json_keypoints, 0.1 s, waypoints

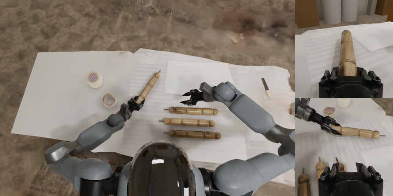R 473 -131 184, 22 61 -76, 94 -34 0, 46. L 541 133 41, 75 -44 -50, -51 -86 -1, 49. Camera -1 0 1277, 40 7 -91, 3 -100 -6
{"right": {"points": [446.7, -203.4, 275.4, 442.2, -119.1, 183.9, 504.5, -142.0, 183.9]}, "left": {"points": [450.8, 185.9, 100.6, 523.1, 103.5, 41.0, 558.2, 162.7, 41.4]}}

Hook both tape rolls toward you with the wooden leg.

{"right": {"points": [446.6, -203.1, 275.6, 442.2, -119.2, 183.8, 503.9, -141.5, 183.9]}, "left": {"points": [452.4, 189.1, 80.2, 518.7, 96.4, 20.3, 566.1, 177.1, 21.0]}}
